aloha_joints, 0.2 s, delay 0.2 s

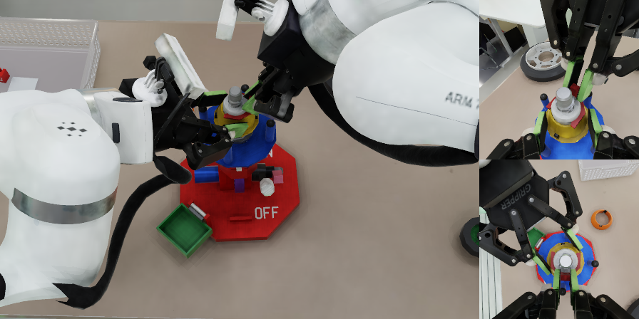R joints 73 -20 -31 -130 10 135 -43, 392 -15 268, 7 48 -87, 99 -16 -1, 11. L joints -41 -22 -7 -145 -106 168 114, 391 18 236, 43 -75 -50, -87 -50 -1, 51. Camera -13 -8 861, 47 2 -88, 2 -100 -1
[-0.712, -0.388, -0.125, -2.538, -1.857, 2.940, 1.987, 0.61, 1.266, -0.354, -0.535, -2.265, 0.173, 2.350, -0.753, 0.14]

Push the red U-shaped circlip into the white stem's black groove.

[-0.718, -0.388, -0.124, -2.539, -1.849, 2.941, 1.974, 0.78, 1.273, -0.344, -0.539, -2.256, 0.183, 2.353, -0.755, 0.31]
